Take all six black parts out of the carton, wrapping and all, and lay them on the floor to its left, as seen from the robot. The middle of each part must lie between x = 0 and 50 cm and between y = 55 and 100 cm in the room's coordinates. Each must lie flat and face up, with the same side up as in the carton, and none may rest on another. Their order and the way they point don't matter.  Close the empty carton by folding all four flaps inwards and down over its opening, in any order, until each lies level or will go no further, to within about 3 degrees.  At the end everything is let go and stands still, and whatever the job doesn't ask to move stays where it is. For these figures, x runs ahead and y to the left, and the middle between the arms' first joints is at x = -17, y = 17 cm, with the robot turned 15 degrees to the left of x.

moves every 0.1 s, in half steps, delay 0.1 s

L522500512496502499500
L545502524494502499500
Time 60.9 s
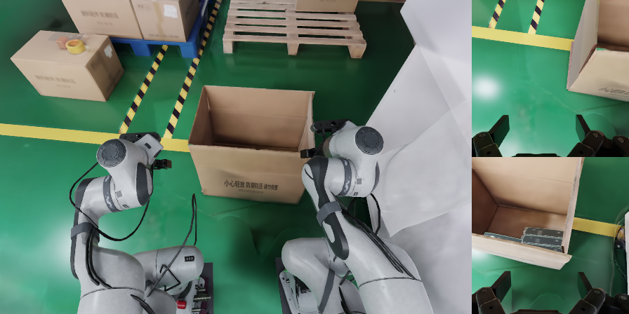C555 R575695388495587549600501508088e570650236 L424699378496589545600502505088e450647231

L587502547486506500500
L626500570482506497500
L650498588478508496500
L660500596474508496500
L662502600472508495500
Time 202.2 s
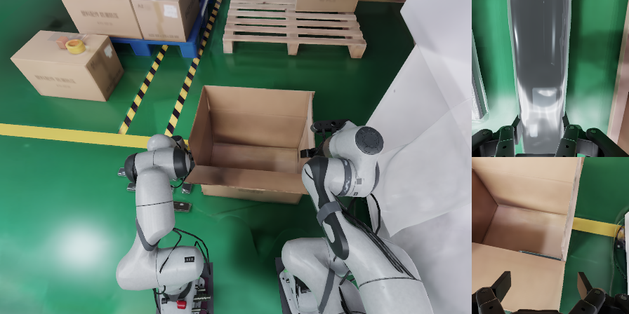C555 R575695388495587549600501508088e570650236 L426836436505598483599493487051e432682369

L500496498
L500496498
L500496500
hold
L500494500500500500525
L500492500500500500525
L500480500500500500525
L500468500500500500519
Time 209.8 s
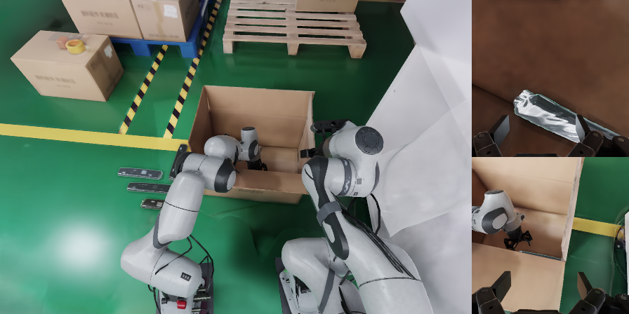C555 R575695388495587549600501508088e570650236 L529822423515591462589505546088e473686364

L524582500
L529544509
L535520512
L535508510
L532506503
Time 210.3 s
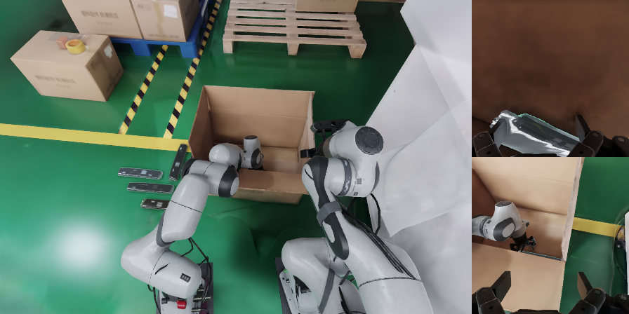C555 R575695388495587549600501508088e570650236 L533833421515591462589504545088e476697365

L527506498
L523508496
L519506495
L521504493
L521500495
L521496495
L522494502499496504500
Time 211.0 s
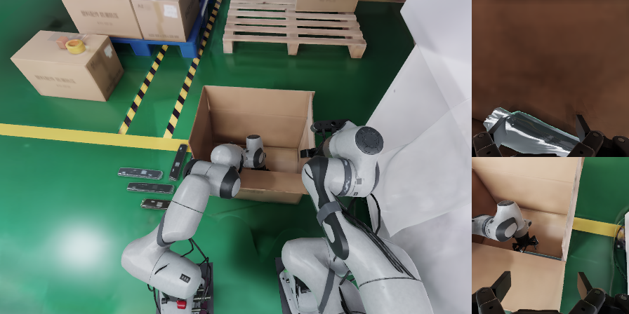C555 R575695388495587549600501508088e570650236 L536832422516592463589503545088e477697364

L521492506501494504500
L524490512503492505500
L525490518505490505500
L528488527509488506500
L529488533511486506500
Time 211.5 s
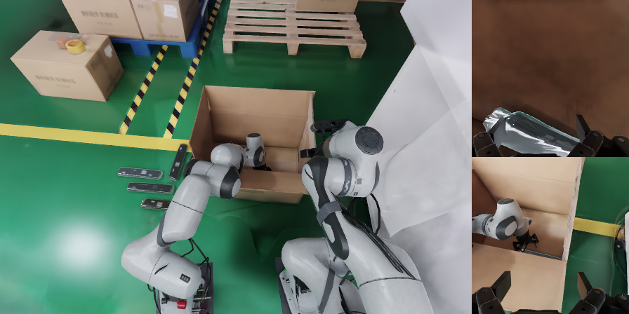C555 R575695388495587549600501508088e570650236 L537831425516592465588502547088e477697364

L530488541513484506500
L531486546515482505500
L532486550515482507500
L534486552515480509500
L534488550512480510500
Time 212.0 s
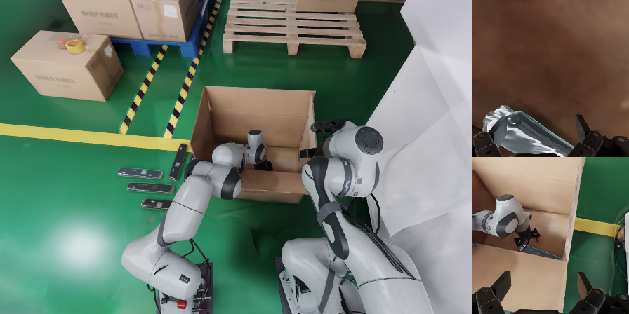C555 R575695388495587549600501508088e570650236 L539828434517595474584500554088e479698363

L530494552512482512500
L515516545511488510500
L502536537507492509500
L482518523503494509500
L467494517499496508500
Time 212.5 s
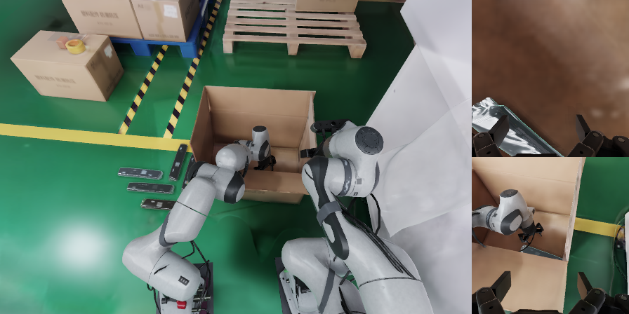C555 R575695388495587549600501508088e570650236 L544825442517597482579498561088e481700362

L457468491491500505500
L451452467484502501500
L445442442476506498500
L444438424472508495500
L443436414469508493500
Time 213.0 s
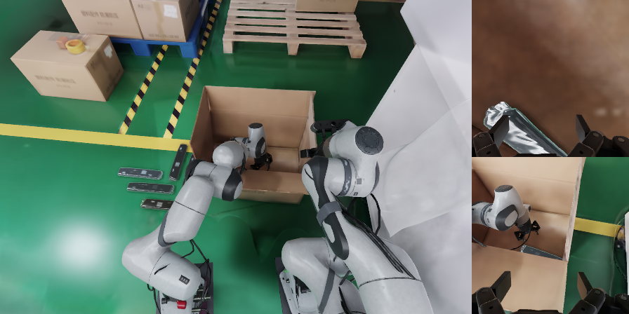C555 R575695388495587549600501508088e570650236 L538821442517596478579500561088e478697363

L444434408469508493500
L453444417473508493500
L459452428478506496500
L471464442484506497500
L478474452486504498500
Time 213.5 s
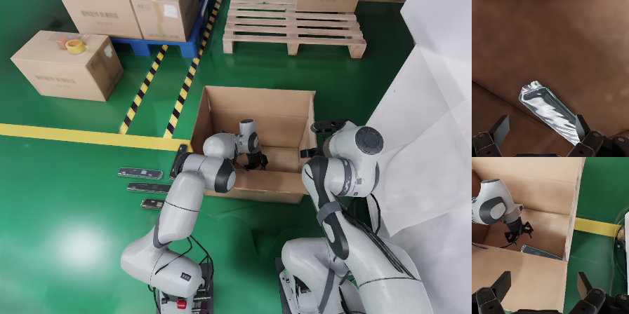C555 R575695388495587549600501508088e570650236 L530812432520591464582505558088e473686364

L486482461490504500500
L489488470492502501500
L490490474494502501500
L490490476494502501500
L489490478494502501500
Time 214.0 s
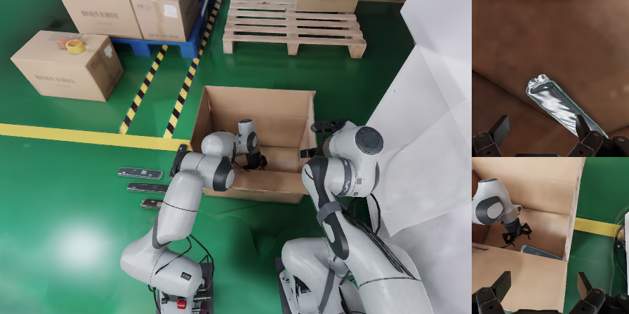C555 R575695388495587549600501508088e570650236 L529811429520590462582506557088e472683364

L490490484
L493492491
L497496495
hold
hold
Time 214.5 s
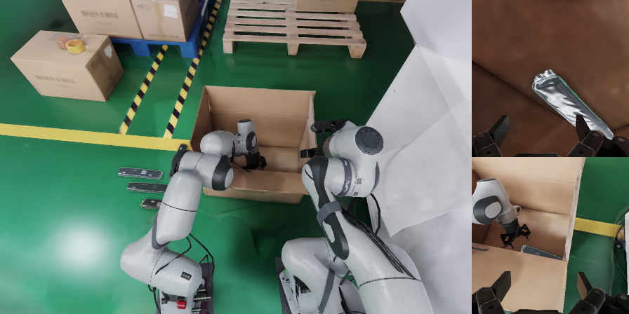C555 R575695388495587549600501508088e570650236 L528809427520589459582508556088e471682364

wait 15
L506540499510498516500
L511578496517496531500
L513610496517496531500
L515626496514498523500
L512614504510498514500
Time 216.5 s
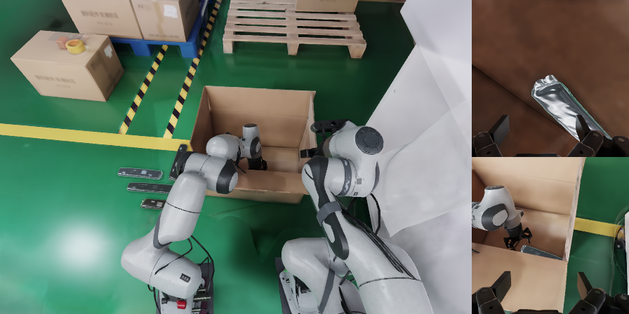C555 R575695388495587549600501508088e570650236 L530817424512592462581513557088e475685363

L504598515509498510500
L507566519507496507500
L519538519509498506500
L527520519509498506500
L532510515507498505500
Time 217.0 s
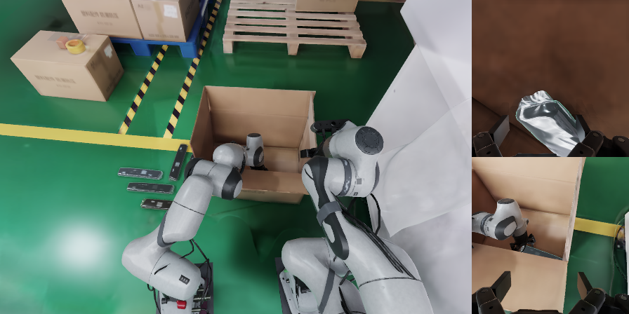C555 R575695388495587549600501508088e570650236 L532831423510592463581514557088e479696363

L528508529507498505500
L521510542505496507500
L512508551505488507500
L507508556505480507500
L506508548505472507500
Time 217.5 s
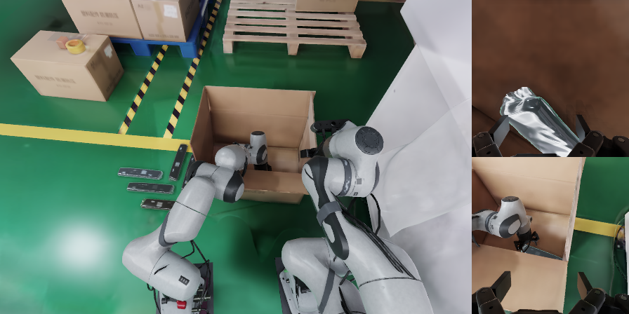C555 R575695388495587549600501508088e570650236 L537830428511593466579512560088e480700363

L506508539505464507500
L508508526505460505500
L513506516506456503500
L516506511506456503500
L514506502506456503500
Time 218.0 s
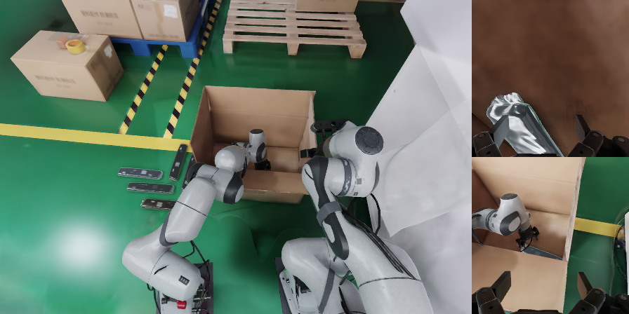C555 R575695388495587549600501508088e570650236 L538830434514595471566513574088e480703363

L515506496506460503500
L516506490506466503500
L514508486506474503500
L513508484504480503500
L507508485504486503500
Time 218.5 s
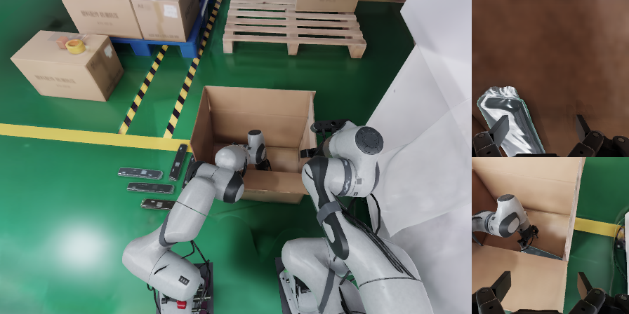C555 R575695388495587549600501508088e570650236 L540830436519595476551512585088e480701363

L502508486503488505500
L498508488503490505500
L498508488502492502500
L498508488502494502500
L498508488
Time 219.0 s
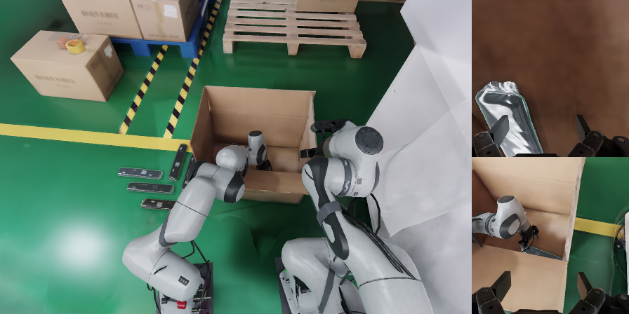C555 R575695388495587549600501508088e570650236 L541830436519595477547511587088e481699362

L498508488
L498508489
L498508489
L495508491
L495508491
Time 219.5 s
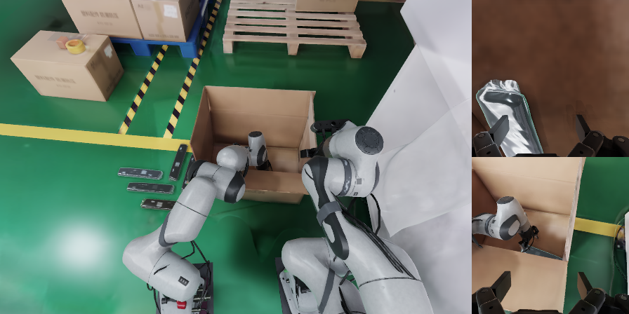C555 R575695388495587549600501508088e570650236 L541830435519596478546511588088e482698362

L495508491
L497508491
L497508491
L497494493
L497478493
L497442493
L496404497
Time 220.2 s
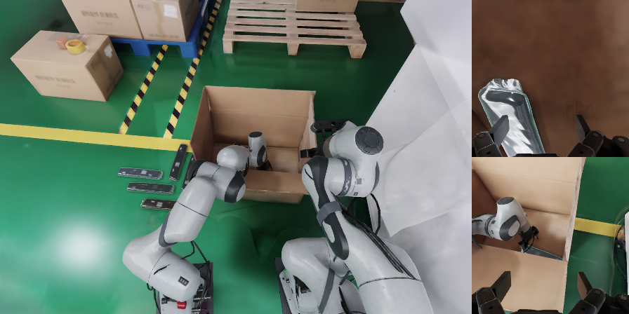C555 R575695388495587549600501508088e570650236 L541830434519596478546511588088e482696362

L487382496500510502500
L476374488498522502500
L458400475494538501500
L445430465492550501500
L438460461492558501500
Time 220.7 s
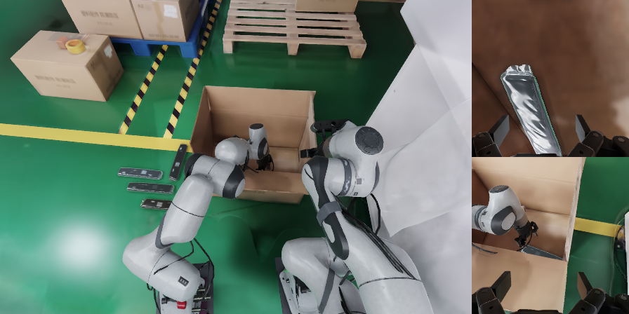C555 R575695388495587549600501508088e570650236 L541813434518595477554510584088e481685360

L435478463490560500500
L442486468490554500500
L453484476492546501500
L466482484494536501500
L473480489494528501500
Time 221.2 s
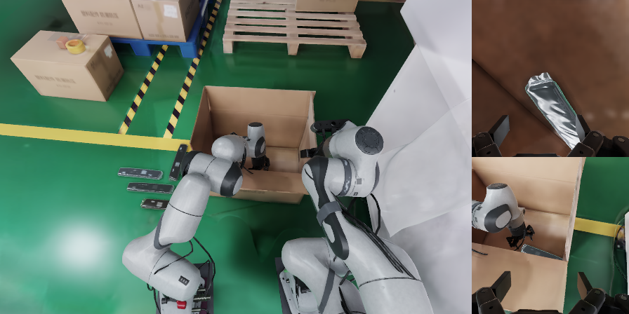C555 R575695388495587549600501508088e570650236 L532812428510595469575513564088e479681360

L481478493496518501500
L484478497496514499500
L486478500496510499500
L486478500496510499500
L486478500496508501500
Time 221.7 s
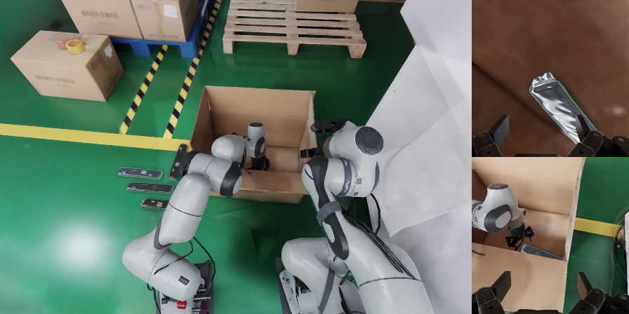C555 R575695388495587549600501508088e570650236 L531812427508594468580513559088e479681360

L488480502498506502500
L493486503
L498494502
hold
L502506498
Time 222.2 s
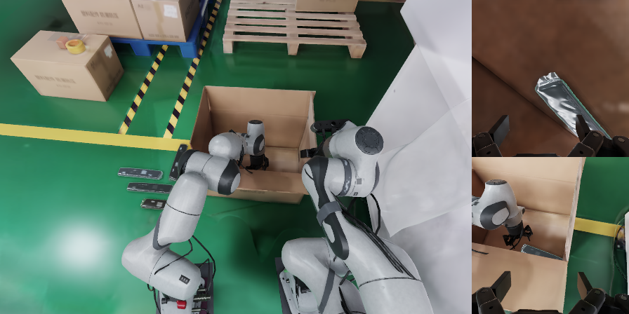C555 R575695388495587549600501508088e570650236 L529809427507594466582514556088e477679361

L502506500
L502506500
L502506500
L500506500
L502506502
L502506502
L502506502
L502504502
L501504504
L503502505
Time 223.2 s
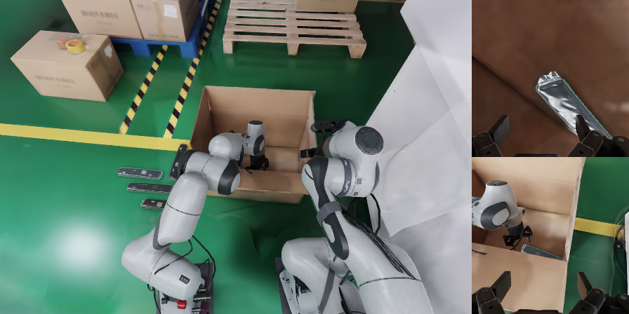C555 R575695388495587549600501508088e570650236 L529809426506594466582515556088e477679361

L503502505
L503500505
L503500505
L501500506
L501502504
L499502504
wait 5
L504540503
L506578503
L508608501
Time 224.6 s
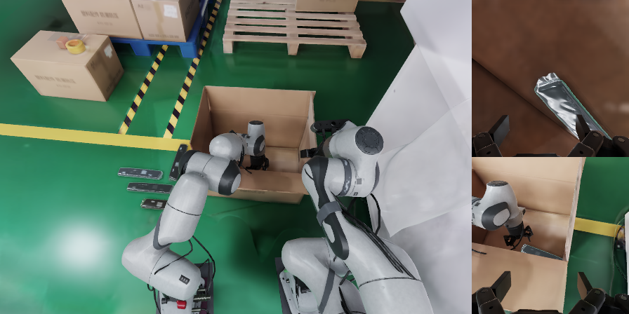C555 R575695388495587549600501508088e570650236 L530811427506594466582515556088e478682361

L508624499
L512610502
L513588504
L523552506
L532524505
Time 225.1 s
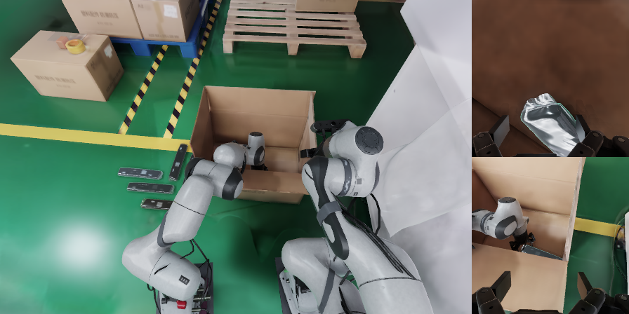C555 R575695388495587549600501508088e570650236 L530831425506594466581515556088e480695363

L536506506
L536498504
L530498515498496498500
L524500528
L518496539496488499500
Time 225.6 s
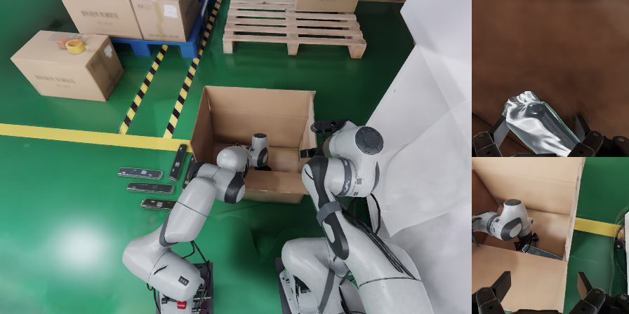C555 R575695388495587549600501508088e570650236 L536833427506595468582514556088e482701362

L515494545498482500500
L516494539498472500500
L517496531500466498500
L522496516498460498500
L525496506499458496500
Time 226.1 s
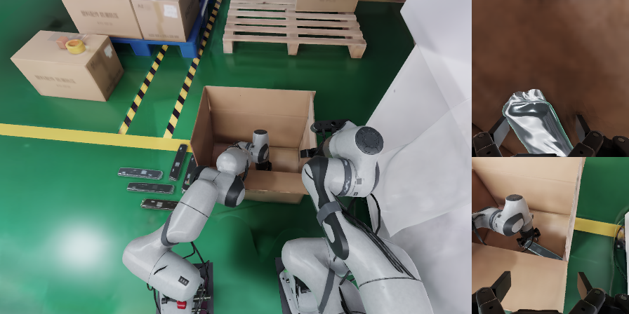C555 R575695388495587549600501508088e570650236 L538832434508595471574514566088e481708362

L530496501501458496500
L532498493503458496500
L529496487500464498500
L523490482500470498500
L513484482498478498500
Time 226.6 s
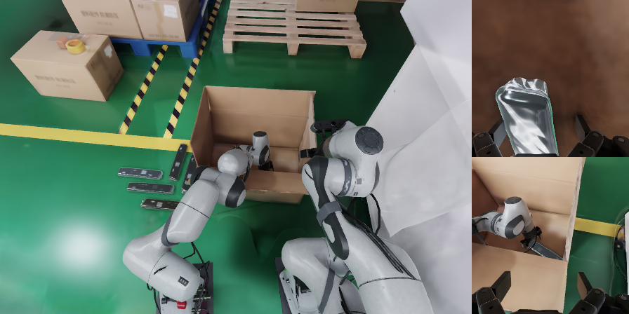C555 R575695388495587549600501508088e570650236 L544833436515596477556511582088e482707361

L505484483498482500500
L499484484496488499500
L494484487496492499500
L494484487496494497500
L494484489496494497500
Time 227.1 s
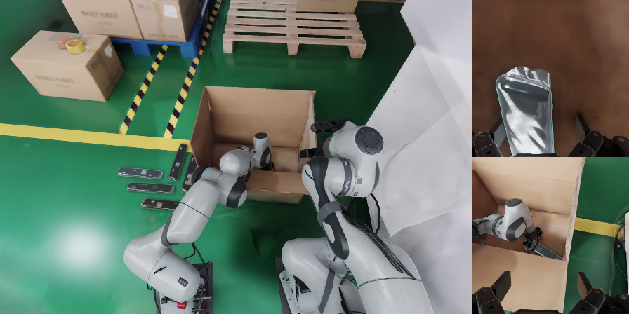C555 R575695388495587549600501508088e570650236 L546833436516596479551510586088e483705361

L494484487496494497500
L492486487
L492494485
L492502485
L496506489
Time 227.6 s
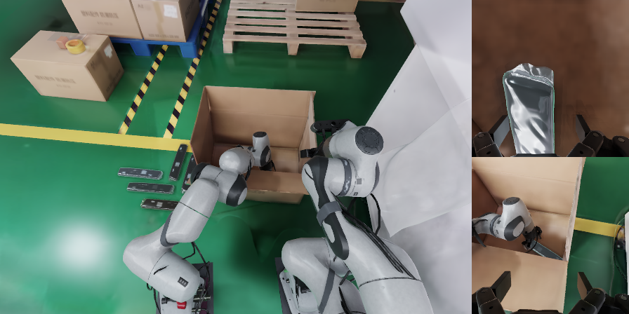C555 R575695388495587549600501508088e570650236 L545831435518596478548510587088e483702361

L497508493
L500506500
L504502503
L503500505
L503500505
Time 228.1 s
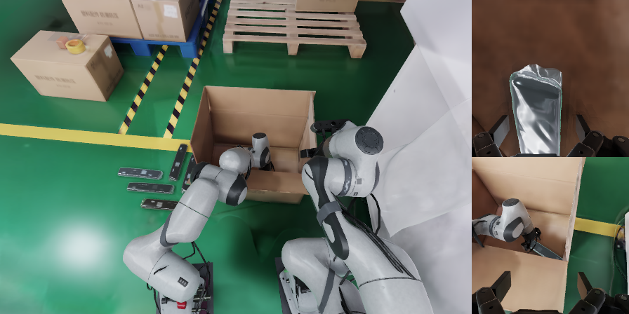C555 R575695388495587549600501508088e570650236 L544831434518596478548511587088e483701361

L503500505
L503500505
L503500505
L503500505
L504500503
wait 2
L500504498
L500504498
L500504498
L500504498
L500504500500500500460
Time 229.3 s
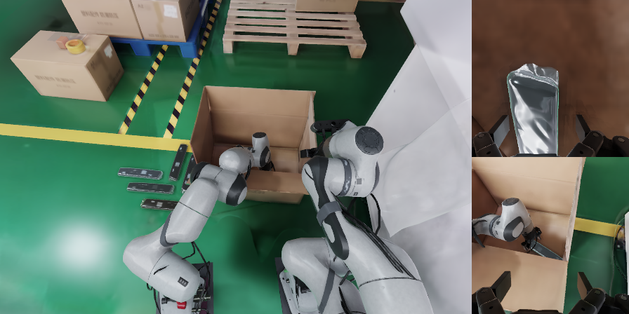C555 R575695388495587549600501508088e570650236 L545831434518596478548511587088e483701361

L500502500500500500460
L500500500500500500460
L500500502500500500460
L500498502500500500460
L500498500500500500460
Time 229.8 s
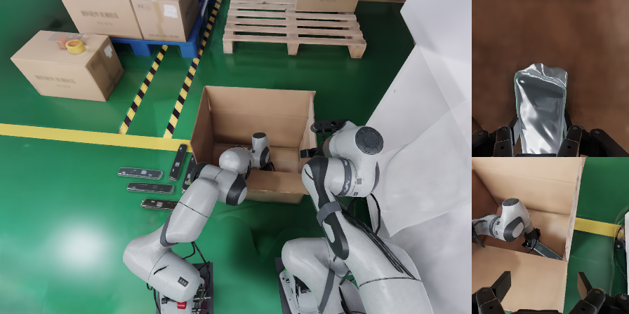C555 R575695388495587549600501508088e570650236 L545831434518596478548511587054e483701361

L500498500500500500460
L500498500500500500460
L500484502500500500460
L497470504
L492438509
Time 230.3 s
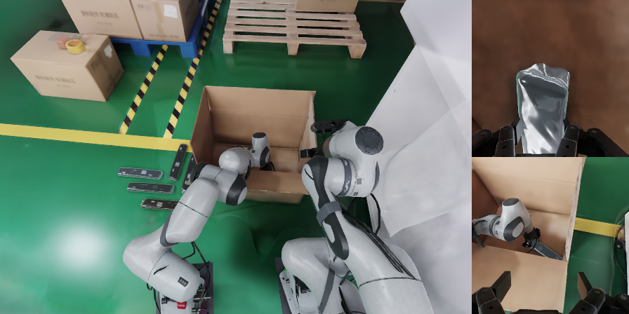C555 R575695388495587549600501508088e570650236 L545831434518596478548511587052e483701361

L486406512498498502490
L470368511498488502490
L454344509495480503490
L437332500495474503490
L426328492495470505490
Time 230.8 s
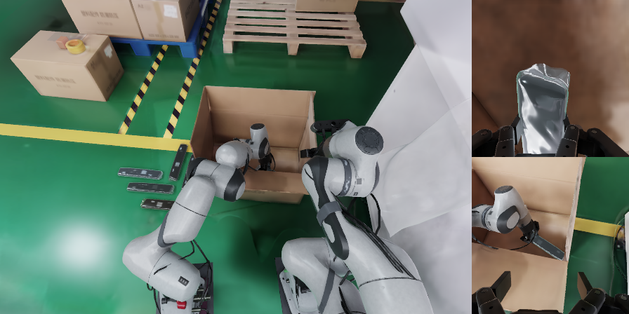C555 R575695388495587549600501508088e570650236 L544816441521596481545508589052e481691361

L419330485493470505490
L416334478493470507490
L415336474493472507490
L415340474493474505490
L421352473493478505490
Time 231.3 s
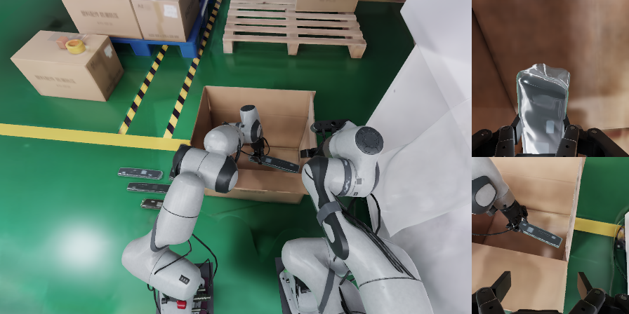C555 R575695388495587549600501508088e570650236 L533787446524596484531508595052e474669358

L425364473495480503490
L436390471495484503490
L448414471495486503490
L461440469495490503490
L470460471495490503490
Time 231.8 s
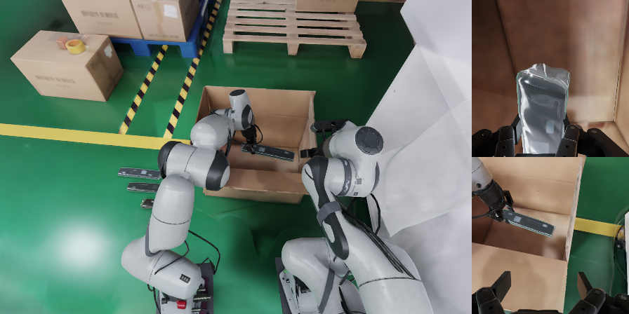C555 R575695388495587549600501508088e570650236 L523766447524596485524509597052e469656352

L478474472495492503490
L482482475495492503490
L486486475495494503490
L486486477495494503490
L485486479497494504490
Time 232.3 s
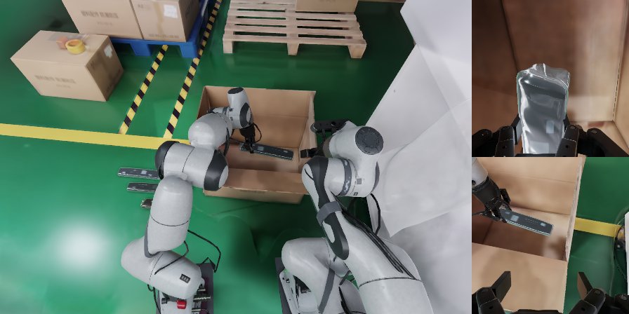C555 R575695388495587549600501508088e570650236 L521764446524596485523510597052e468653350

L485486479498494502490
L487486482498494502490
L490488486
L497492491
L501498494
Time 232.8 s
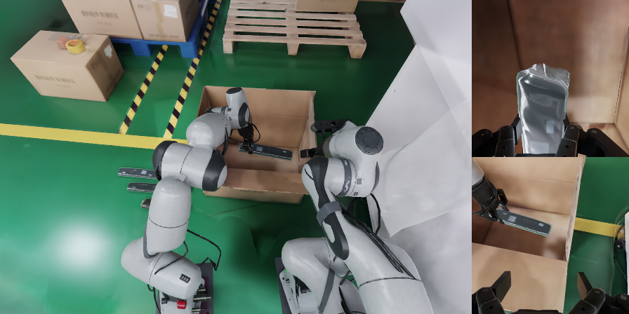C555 R575695388495587549600501508088e570650236 L519762444524596484520511597052e467651349

L504502499
L504504501
L503504505
L503504507
L503504507
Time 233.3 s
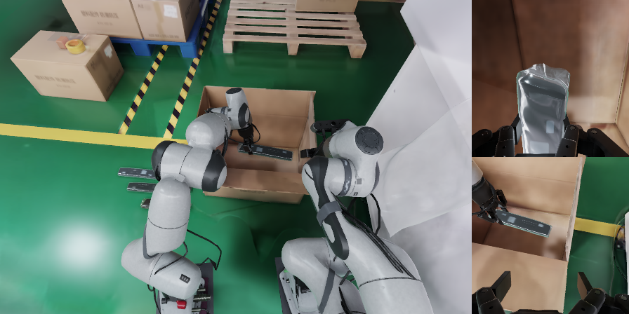C555 R575695388495587549600501508088e570650236 L519761442524596484520512597052e467650348

L503504507
L503504507
L503504507
L501502506
L501504506
L503504507
L503502507
L503502507
L503502507
L501502504
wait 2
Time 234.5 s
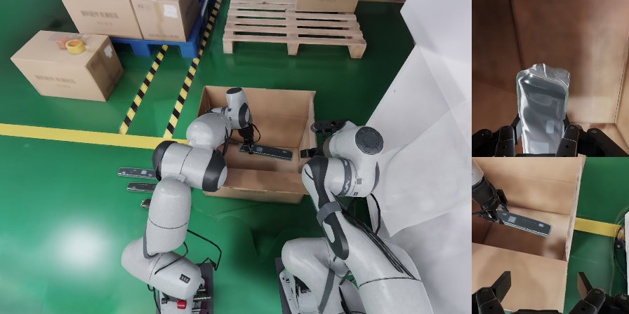C555 R575695388495587549600501508088e570650236 L519762443524596484520511597052e467651348

hold
hold
R500500500500500500460 L487472504
R500500500500500500460 L473446506500498500490
R500500500500500500460 L444394507
R500500500500500500460 L417346500498496500490
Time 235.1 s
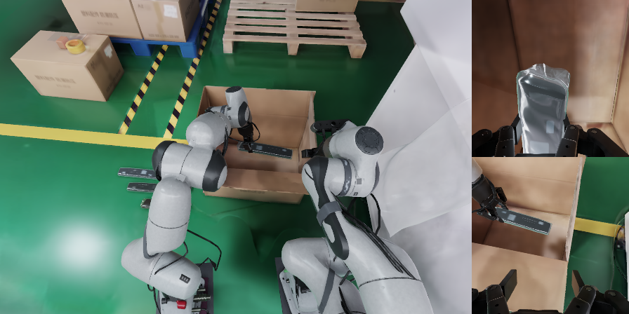C555 R575695388495587549600501508071e570650236 L518759445524596486519510598052e466650348

R500500500500500500460 L397312495496496501490
R500500500500500500460 L384296489496496501490
R500500500500500500460 L379298486496496501490
R500500500500500500460 L379308484495498503490
R500500500500500500470 L367330470495498505490
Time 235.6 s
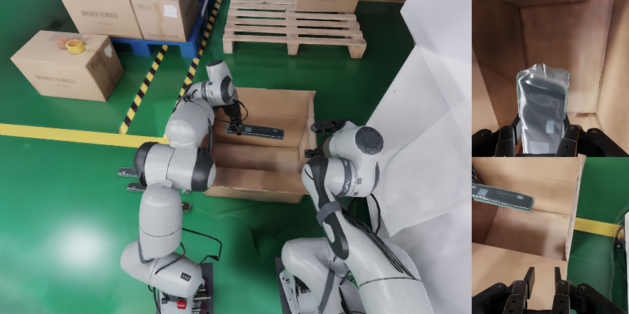C555 R575695388495587549600501508026e570650236 L502727449527595487514509599052e458641341

R500500500500500500478 L355346460497500508490
R500500500500500500488 L337380432497502508490
L322406410497502506490
R505500507 L315444384495504505490
R510502512498502500500 L312472361495504505490
